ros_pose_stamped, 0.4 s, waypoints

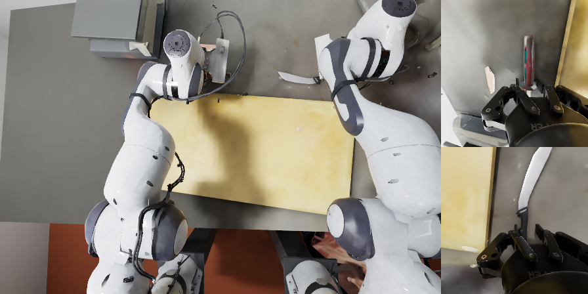R 797 -342 50, 1 0 -100, 99 11 1, 47. L 830 148 54, 23 -2 -97, -96 13 -23, 48. Camera 464 -3 833, 6 11 -99, 0 -99 -11
right_pose: {position: {x: 0.7972, y: -0.3419, z: 0.0502}, orientation: {x: 0.668, y: 0.744, z: 0.003, w: 0.001}}
right_gripper: {position: 0.0473}
left_pose: {position: {x: 0.8304, y: 0.1476, z: 0.0543}, orientation: {x: -0.655, y: 0.746, z: -0.086, w: 0.081}}
left_gripper: {position: 0.0475}

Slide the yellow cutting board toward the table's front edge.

right_pose: {position: {x: 0.7712, y: -0.3147, z: 0.0781}, orientation: {x: 0.618, y: 0.786, z: 0.001, w: -0.002}}
right_gripper: {position: 0.0308}
left_pose: {position: {x: 0.8156, y: 0.1974, z: 0.0759}, orientation: {x: -0.609, y: 0.790, z: -0.058, w: 0.051}}
left_gripper: {position: 0.0301}
